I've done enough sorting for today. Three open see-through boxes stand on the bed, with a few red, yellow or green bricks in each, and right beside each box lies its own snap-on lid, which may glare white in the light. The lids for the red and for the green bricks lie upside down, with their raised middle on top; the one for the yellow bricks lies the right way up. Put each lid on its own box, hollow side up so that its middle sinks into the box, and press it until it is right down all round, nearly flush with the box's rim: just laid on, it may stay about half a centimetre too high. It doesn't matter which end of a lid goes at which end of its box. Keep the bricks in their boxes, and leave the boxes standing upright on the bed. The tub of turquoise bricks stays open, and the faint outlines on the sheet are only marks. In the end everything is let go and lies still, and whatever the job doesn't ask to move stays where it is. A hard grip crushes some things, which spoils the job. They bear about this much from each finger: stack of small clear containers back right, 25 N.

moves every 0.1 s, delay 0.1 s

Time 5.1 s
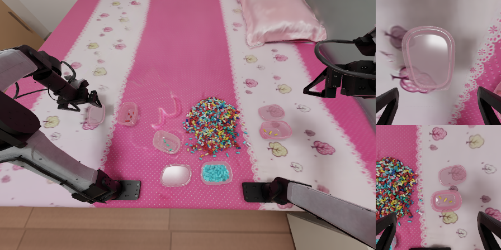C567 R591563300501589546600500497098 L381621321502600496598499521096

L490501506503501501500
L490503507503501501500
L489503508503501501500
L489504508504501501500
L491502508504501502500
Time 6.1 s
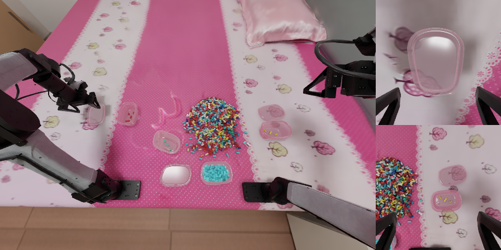C567 R591563300501589546600500497098 L378623321502600496598499522093

L496498506503501501500
L496497505
L497497504
L498497503
L500498502
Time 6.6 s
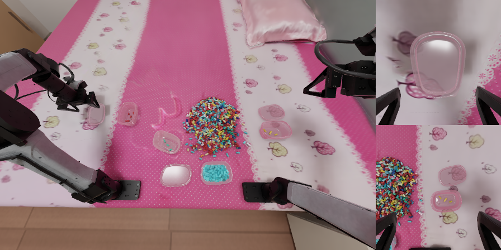C567 R591563300501589546600500497098 L377623322501600498598500521093

hold
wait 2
L503512501500501500500
L504525502500502500500
L505535501
L505539499
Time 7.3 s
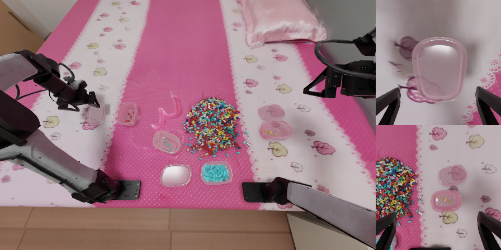C567 R591563300501589546600500497098 L376627322500600499598500521093

L504533500
L503525502
L503515502501501501495
L503510501501501500495
L505507499500501500492
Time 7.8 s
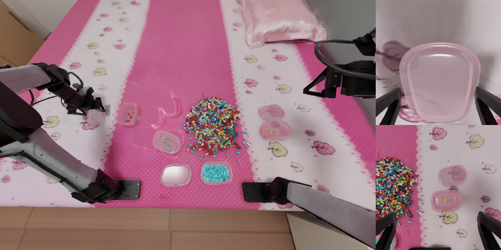C567 R591563300501589546600500497098 L376635323500600500598500521089

L505506497499501499492
L506506496498501499492
L506505496498501499492
L506504496498501499492
L504503497499501499492
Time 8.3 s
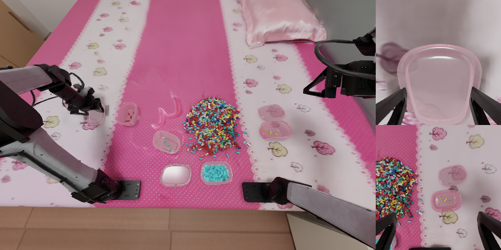C567 R591563300501589546600500497098 L377636323500600500598500520074

L502501499500501500492
L500500500500500500492
L500500500500500500492
L500500500500500500495
L500500500500500500495
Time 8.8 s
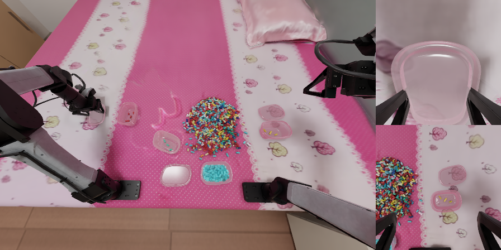C567 R591563300501589546600500497098 L377637322500600499598500520070

R486501503503494499500 L500500500500500500506
R472502507506488499500
R459503510510483498500
R457499513513482498500
R467495514514486498500
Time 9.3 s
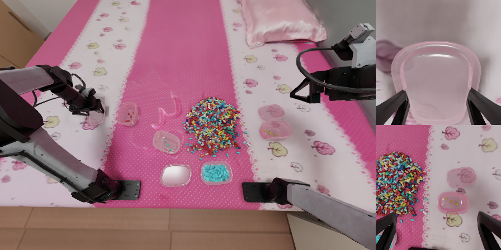C567 R579567300494588547599499514098 L377637322500600499598500520070

R468494517514487499500
R465495518515486499500
R467496516513487499500
R466495517514486499500 L503491500501496497500
R464493518516485499500 L506481501503491493500
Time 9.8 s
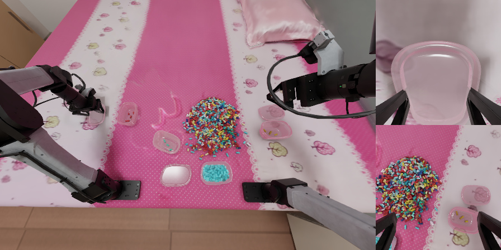C567 R566568303484583554595496533098 L377637322500600499598500520070

R467493516515486499500 L507479501503490492500
R464493517515485499500 L513470502504487489500
R462492518516484499500 L517463504506484487500
R465492516515486499500 L516463504506484489500
R463493517515485500500 L519460505507482488500
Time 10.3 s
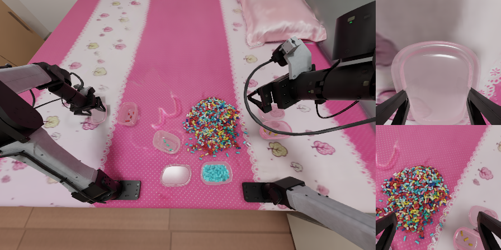C567 R551570306474577559585490551098 L383633323512599501595488531070

R461493518516484500500 L522458506507481487500
R464494517514485500500 L520462506507483488500
R461495517514484500500 L523462507507482488500
R458496519515483500500 L526462507508481487500
R461497516513485500500 L524466505507483488500
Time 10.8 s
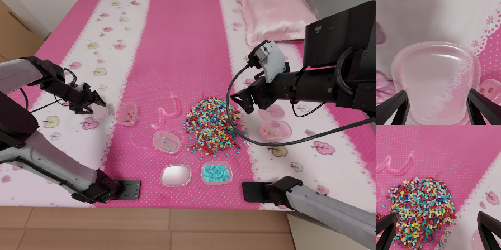C567 R538571310463570562574481565098 L389624324523597510585475547070

R458497516513483501500 L530468504506483487500
R455495516514482501500 L533470505506482486500
R459495514513483502500 L529474504505484487500
R455496513513482501500 L529472507507483487500
R453496513514481502500 L529471509508481486500
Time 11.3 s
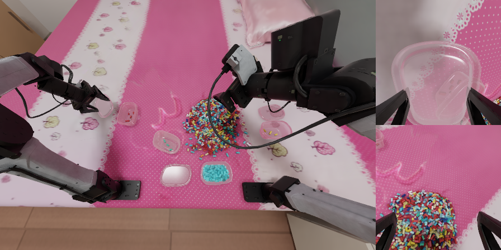C567 R525574314453565560559473576098 L400618325534592518571462560070

R457495512513482502500 L526474508507483487500
R455496512513481502500 L528472510508483487500
R453495512514480502500 L529472511508482486500
R457494510513482502500 L526474510508484488500
R454492510514481503500 L528472511508483487500
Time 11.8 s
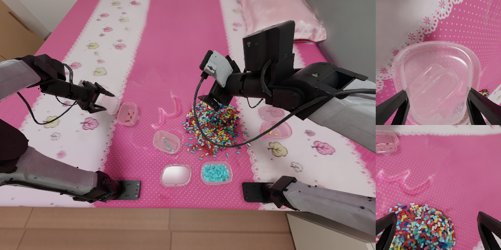C567 R510579317442561554541464584098 L411613325542586528552452570070

R451487511516480504500 L528471512509482486500
R455484511515482505500 L525474511508484487500
R452485511515481504500 L526472512509483486500
R451486511515479504500 L527472513509482486500
R455485510514481504500 L524474512508484487500
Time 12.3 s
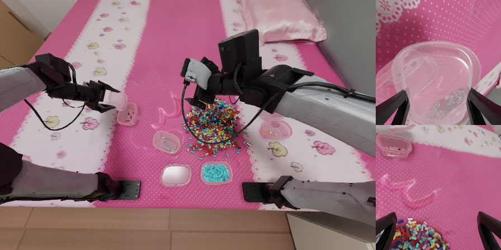C567 R496581320432556547523455586098 L421609326546579540531443576070

R453489508514480504500 L526472513509483486500
R452491507514479504500 L526471515510482486500
R455490506513481504500 L524473513509484487500
R454493506514480504500 L524470514510483486500
R454494506514479503500 L523470516510482486500
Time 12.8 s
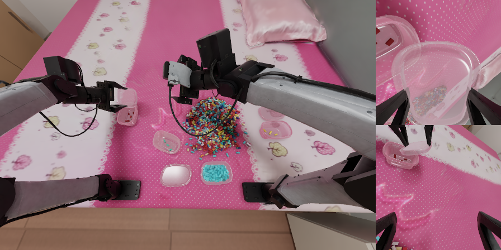C567 R482583324424552537504446584098 L432605327548570552509437577070

R457493505513481503500 L520473514509483488500
R460495504512482503500 L518473515509483489500
R465497501510484503500 L513473516509483490500
R468497501509485503500 L512475514509485491500
R472498500508487503500 L509475513509487492500
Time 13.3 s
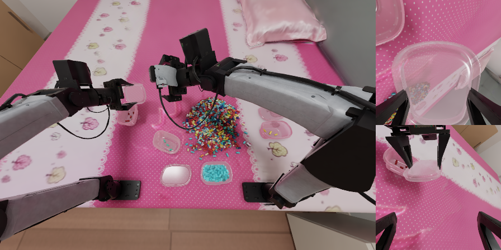C567 R470585327418549528489437577098 L442602329548563562490434575070

R479497499506490503500 L503477512508489494500
R481497498505491503500 L499479511508492496500
R482497498505491503500 L497480509507494498500
R482498499505492503500 L497482507507496499500
R482501498504492502500 L498482506506497499500
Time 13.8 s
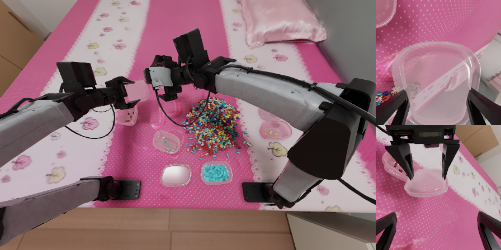C567 R465586328415548524483433572098 L443601330545560566481434573070

R482501498504492502500 L498482505507498499500
R482500498504492502500 L499485505506499499500
R485500497503493502500 L499490504504499500500
R488500496501494502500 L499496502
R491500496500496502500
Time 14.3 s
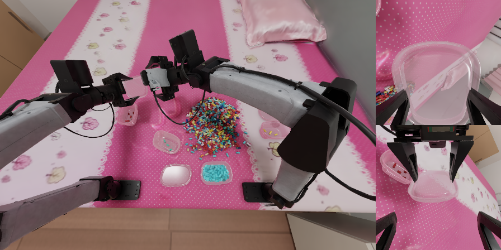C567 R462587329414547521479431569098 L443596332544556570480430569070

R492499496500496502500
R492499496500497502500
R492499497500497502500
R493499497500497501500
R495499498
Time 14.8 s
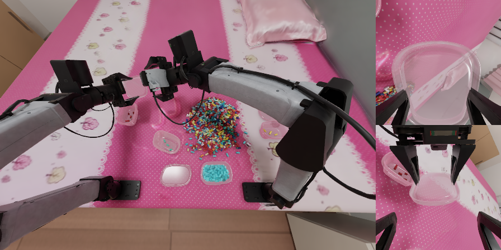C567 R461587328413546519478431569098 L443597332544556570479430568070

R498499499
hold
hold
hold
R490507503500499501500
R479514504500499502500
